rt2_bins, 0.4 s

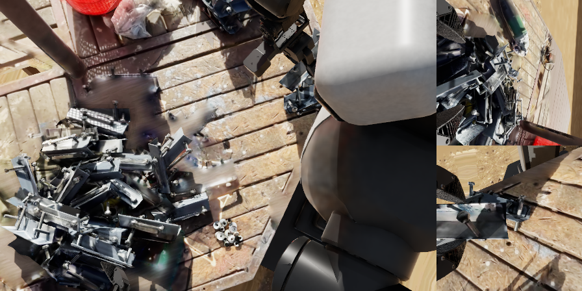R 137 -244 81, -40 -4 -92, 87 -35 -36, 55. L 376 453 208, 76 -28 -58, -35 -94 0, 92. Camera 171 210 1165, 7 -15 -99, -90 -45 0

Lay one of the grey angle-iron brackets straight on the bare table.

0 142 164 145 129 123 84 218 128 128 128 128 128 128 0
